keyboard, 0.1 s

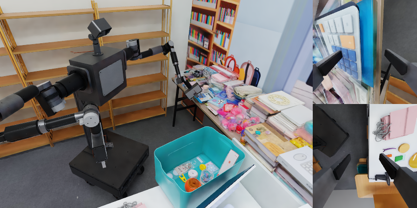R -243 696 564, 0 100 0, 34 0 -94, 54. L 405 977 1514, 57 81 15, -78 59 -20, 79. Base. Camera 997, 0 56 83, 100 0 0

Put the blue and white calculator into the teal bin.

R> x1 L> f2 x1 B 0 0 0.1
